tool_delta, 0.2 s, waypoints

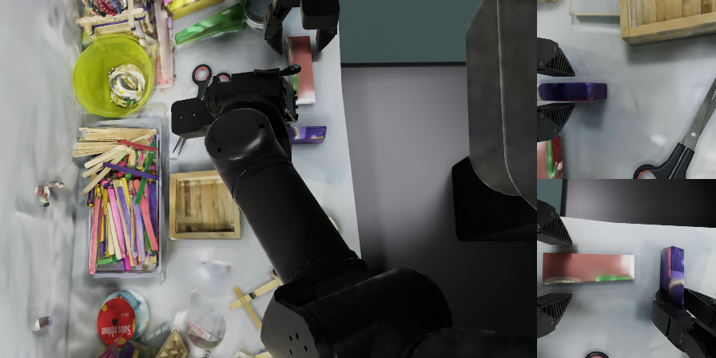R 52 909 409, 2 97 -25, -100 0 -8, 59. L 21 915 252, 25 97 1, -3 -1 100, 32. Camera 946, 0 98 19, 100 0 0

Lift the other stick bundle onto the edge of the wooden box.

R497498514500500500501 L499500500499500499501
